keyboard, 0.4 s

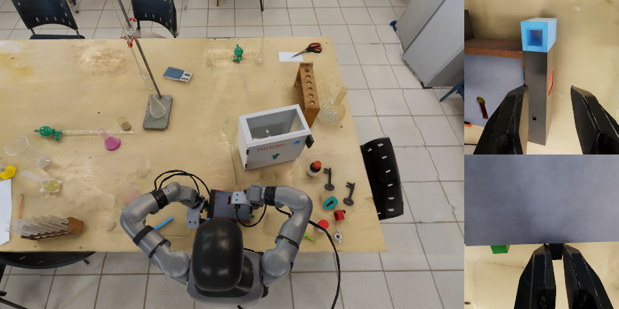R 85 986 253, 6 100 1, 13 -2 99, 10. L -116 964 232, 26 96 -5, -96 26 10, 33. Camera 1024, -1 90 44, 100 1 0

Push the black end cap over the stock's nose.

R> x10 L> a9 f23 w20 q1 l5 x1
